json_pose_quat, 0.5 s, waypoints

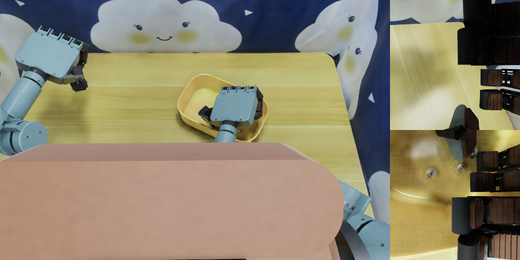R 473 -149 20, -3 -32 -95, -77 61 -18, 8, tips -68 -81 99, -71 -104 107, -44 -102 97, -14 -82 62, 5 -92 53. L 508 272 167, 2 16 -99, 100 9 4, 18, tips -72 83 100, -69 108 104, -47 120 105, -12 82 60, 8 91 52. Camera 8 -14 846, 44 -2 -90, -1 -100 1
{"right": {"position": [0.473, -0.149, 0.020], "rotation": [0.083, 0.420, -0.892, 0.142], "gripper": 0.008, "thumb": [-0.068, -0.081, 0.099], "index": [-0.071, -0.104, 0.107], "middle": [-0.044, -0.102, 0.097], "ring": [-0.014, -0.082, 0.062], "little": [0.005, -0.092, 0.053]}, "left": {"position": [0.508, 0.272, 0.167], "rotation": [0.046, -0.672, -0.736, -0.068], "gripper": 0.018, "thumb": [-0.072, 0.083, 0.100], "index": [-0.069, 0.108, 0.104], "middle": [-0.047, 0.120, 0.105], "ring": [-0.012, 0.082, 0.060], "little": [0.008, 0.091, 0.052]}}

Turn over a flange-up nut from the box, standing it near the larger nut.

{"right": {"position": [0.473, -0.150, 0.026], "rotation": [0.082, 0.417, -0.894, 0.144], "gripper": 0.006, "thumb": [-0.068, -0.080, 0.100], "ring": [-0.014, -0.081, 0.062]}, "left": {"position": [0.506, 0.263, 0.176], "rotation": [0.014, -0.674, -0.736, -0.053], "gripper": 0.019, "thumb": [-0.071, 0.083, 0.100], "index": [-0.069, 0.107, 0.104], "ring": [-0.012, 0.082, 0.061], "little": [0.008, 0.092, 0.053]}}
